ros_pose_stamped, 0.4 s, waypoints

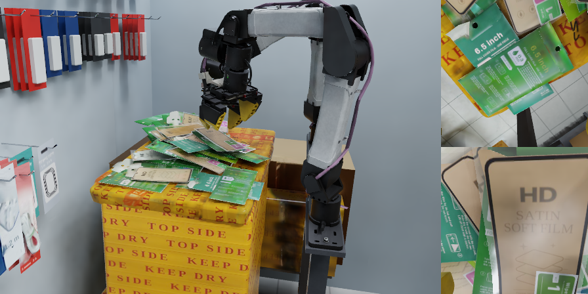R 309 -91 99, 28 6 -96, -60 -77 -23, 88. L 240 102 183, 12 -9 -99, -57 -82 0, 94. Camera 76 1036 513, 18 -90 -39, -98 -20 0
right_pose: {position: {x: 0.3092, y: -0.0910, z: 0.0986}, orientation: {x: -0.931, y: 0.334, z: -0.124, w: 0.076}}
right_gripper: {position: 0.0882}
left_pose: {position: {x: 0.2403, y: 0.1018, z: 0.1832}, orientation: {x: 0.952, y: -0.298, z: 0.069, w: 0.023}}
left_gripper: {position: 0.0944}

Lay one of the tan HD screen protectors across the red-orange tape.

right_pose: {position: {x: 0.3007, y: -0.0936, z: 0.0510}, orientation: {x: -0.940, y: 0.335, z: -0.063, w: 0.015}}
right_gripper: {position: 0.0877}
left_pose: {position: {x: 0.2405, y: 0.1017, z: 0.1829}, orientation: {x: 0.952, y: -0.298, z: 0.069, w: 0.023}}
